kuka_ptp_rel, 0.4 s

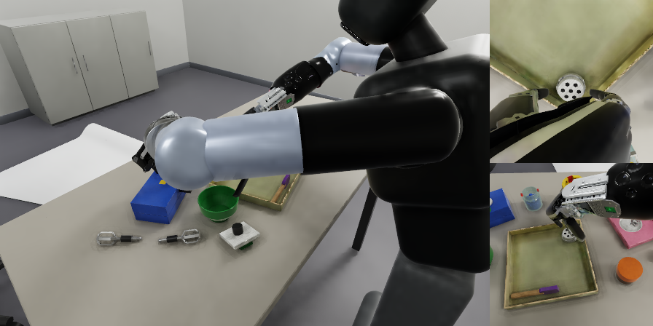R joints -106 -33 96 -78 6 25 32, 395 -8 32, 0 0 -100, 66 75 0, 57, tips 1 7 146, -9 80 135, -10 40 76, -28 43 76, -45 48 72. L joints -88 54 -75 -67 21 54 -23, 477 225 69, 4 -10 -99, 90 44 0, 48, tips -21 7 142, -11 69 129, 0 49 79, 16 48 69, 34 54 70. Camera -32 591 496, 49 -67 -56, -81 -59 0

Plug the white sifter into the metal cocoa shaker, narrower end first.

R: PTP_REL {A1 1.25, A2 0.94, A3 0.45, A4 1.26, A5 0.41, A6 -0.21, A7 -1.02}
R: GRIP(18.8)
R: SET_thumb({thumb_x -0.3, thumb_y 9.5, thumb_z -1.2})
R: SET_index({index_x 0.2, index_y -5.2, index_z -1.1})
L: GRIP(54.1)
